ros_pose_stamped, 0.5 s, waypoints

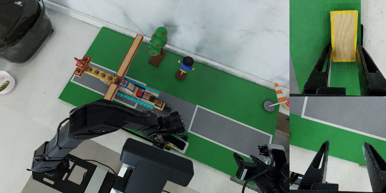R 251 -304 203, 51 11 -85, 21 -98 0, 49. L 222 -70 36, -6 -40 -92, -99 14 1, 31. Camera 179 19 740, 27 10 -96, 35 -94 0
right_pose: {position: {x: 0.2511, y: -0.3043, z: 0.2029}, orientation: {x: -0.957, y: -0.100, z: -0.272, w: 0.029}}
right_gripper: {position: 0.0490}
left_pose: {position: {x: 0.2218, y: -0.0697, z: 0.0364}, orientation: {x: 0.644, y: -0.738, z: 0.132, w: 0.156}}
left_gripper: {position: 0.0311}

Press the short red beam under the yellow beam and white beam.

right_pose: {position: {x: 0.2511, y: -0.3043, z: 0.2028}, orientation: {x: -0.957, y: -0.100, z: -0.272, w: 0.028}}
right_gripper: {position: 0.0491}
left_pose: {position: {x: 0.2245, y: -0.0110, z: 0.1009}, orientation: {x: 0.647, y: -0.737, z: 0.127, w: 0.150}}
left_gripper: {position: 0.0000}
